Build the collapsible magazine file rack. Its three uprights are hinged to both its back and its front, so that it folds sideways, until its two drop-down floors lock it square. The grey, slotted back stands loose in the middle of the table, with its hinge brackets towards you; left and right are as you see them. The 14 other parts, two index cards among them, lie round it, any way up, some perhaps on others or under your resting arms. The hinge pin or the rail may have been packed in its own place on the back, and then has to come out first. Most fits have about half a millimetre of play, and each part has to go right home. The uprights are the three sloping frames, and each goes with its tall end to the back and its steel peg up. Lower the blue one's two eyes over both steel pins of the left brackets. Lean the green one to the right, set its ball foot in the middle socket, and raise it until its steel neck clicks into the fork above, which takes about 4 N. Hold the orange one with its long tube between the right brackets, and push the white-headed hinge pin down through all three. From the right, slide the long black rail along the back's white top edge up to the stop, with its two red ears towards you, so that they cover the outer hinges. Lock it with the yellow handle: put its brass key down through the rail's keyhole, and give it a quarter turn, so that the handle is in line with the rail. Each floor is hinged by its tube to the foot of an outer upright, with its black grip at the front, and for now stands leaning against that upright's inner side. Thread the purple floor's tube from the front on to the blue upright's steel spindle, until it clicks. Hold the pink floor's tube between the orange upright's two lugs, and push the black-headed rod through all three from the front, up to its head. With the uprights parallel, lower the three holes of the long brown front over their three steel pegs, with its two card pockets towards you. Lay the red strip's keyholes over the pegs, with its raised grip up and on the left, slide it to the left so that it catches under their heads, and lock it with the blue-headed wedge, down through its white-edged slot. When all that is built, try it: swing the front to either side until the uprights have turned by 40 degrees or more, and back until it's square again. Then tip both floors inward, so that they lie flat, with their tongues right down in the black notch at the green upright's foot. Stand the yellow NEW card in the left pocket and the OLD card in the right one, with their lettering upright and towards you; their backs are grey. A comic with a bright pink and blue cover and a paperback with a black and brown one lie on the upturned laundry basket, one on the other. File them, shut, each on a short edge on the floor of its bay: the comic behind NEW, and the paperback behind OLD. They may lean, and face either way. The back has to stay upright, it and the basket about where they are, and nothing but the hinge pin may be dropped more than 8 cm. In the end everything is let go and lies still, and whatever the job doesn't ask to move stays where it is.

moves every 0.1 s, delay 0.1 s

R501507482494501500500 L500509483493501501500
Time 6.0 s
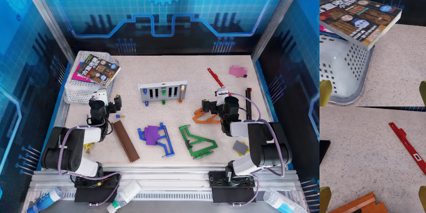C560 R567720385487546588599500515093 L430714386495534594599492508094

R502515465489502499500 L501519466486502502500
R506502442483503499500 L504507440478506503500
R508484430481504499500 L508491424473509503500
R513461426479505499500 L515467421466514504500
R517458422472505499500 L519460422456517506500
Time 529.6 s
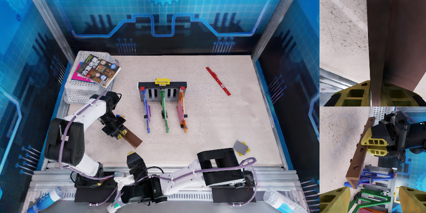C560 R466711310459526588488403523051 L452725337532591473562501579008

R499521506501498495500 L510488482485493492493
R500517501500498495500 L507488488490495494493
R501516501500498496500 L505490491493496495493
R502517501500498495500 L503490494494496496493
R502516501500499496500 L502491494495497497493
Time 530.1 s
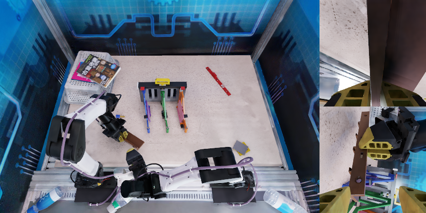C560 R466712312459526587487403523051 L454724334537587467559505581008

R502517501500499495500 L502491494495497497493
R502517501500499496500 L502492495495497497493
R502517501500499496500 L502492495495497497493
R502517501500499496500 L502492495495498497493
R503517501500499495500 L502492495495498497493
R503517501500499495500 L502492495495498497493
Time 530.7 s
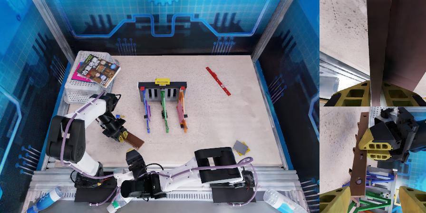C560 R466712312459526587488403523051 L453724334537587467559506581008

R503515501500499495500 L502492495496498497493
R502512501500499496500 L502491495496498497493
R502511501500499497500 L502492496496498498493
R502511501500499497500 L502493497497498498493
R502511501500499497500 L502493498498498498493
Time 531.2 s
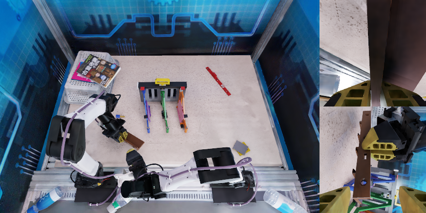C560 R466713312459526587486403522051 L454724333538586466558507581008

R502511501500499497500 L502493498498498498493
R502511501499500497500 L502493498498498498493
R502511501499500497500 L502493498498499498493
R502511501499500497500 L502493498498499498493
R502511501499500497500 L502493498498499498493
R502511501499500497500 L502494498498499498493
R502511501499500497500 L502494498498499498493
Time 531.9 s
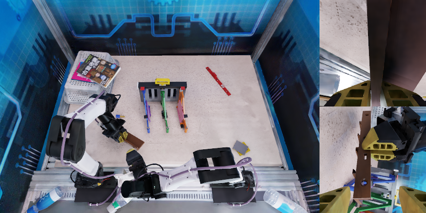C560 R466713312459526587486404522051 L454724333538586465558507581008

R502510501500500497500 L502494499
R502506501 L501494500
R502503501 L501495500
R502501502 L501495500
R502501502 L501495500
